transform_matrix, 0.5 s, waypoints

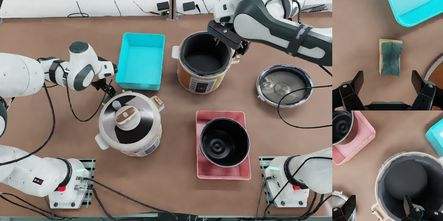R 448 -196 371, -4 2 -100, 68 73 -1, 83. L 401 365 92, -7 2 -100, -50 -87 2, 84. Camera -35 32 1047, 33 1 -94, -1 -100 -2
right matrix: -0.732 0.681 -0.039 0.448 0.681 0.732 0.018 -0.196 0.041 -0.013 -0.999 0.371; gripper: 0.083
left matrix: 0.864 -0.497 -0.074 0.401 -0.497 -0.867 0.021 0.365 -0.074 0.019 -0.997 0.092; gripper: 0.084

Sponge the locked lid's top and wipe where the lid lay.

right matrix: -0.750 0.662 0.000 0.454 0.662 0.750 0.001 -0.213 0.000 0.000 -1.000 0.372
left matrix: 0.859 -0.507 -0.075 0.402 -0.505 -0.862 0.045 0.357 -0.087 -0.001 -0.996 0.073
